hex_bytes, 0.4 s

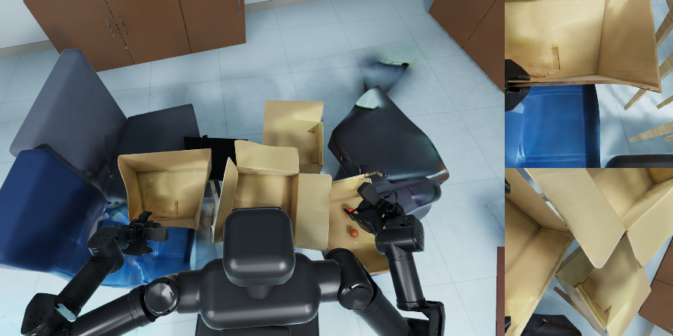R 372 1091 477, -38 69 61, 70 -21 68, 104. L -415 1198 407, 21 88 43, -7 45 -89, 5. Camera 1401, -1 87 50, 100 2 0

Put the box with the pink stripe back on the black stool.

80080080080080080000084C5A494680181C81DFFF
